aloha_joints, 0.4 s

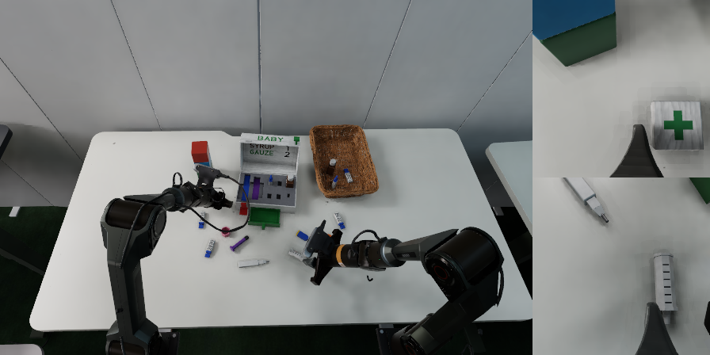R joints 32 98 -25 -51 -19 23, 235 -100 56, 29 50 -81, 86 -51 0, 36. L joints -12 121 -63 -49 6 55, 448 192 30, 48 -20 -86, -36 -93 1, 51. Camera -89 43 963, 55 -2 -84, -2 -100 1
[-0.211, 2.119, -1.095, -0.856, 0.106, 0.967, 0.53, 0.551, 1.717, -0.435, -0.894, -0.326, 0.401, 0.37]

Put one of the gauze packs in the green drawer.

[-0.214, 2.119, -1.106, -0.851, 0.099, 0.963, 0.23, 0.551, 1.717, -0.435, -0.894, -0.326, 0.401, 0.37]
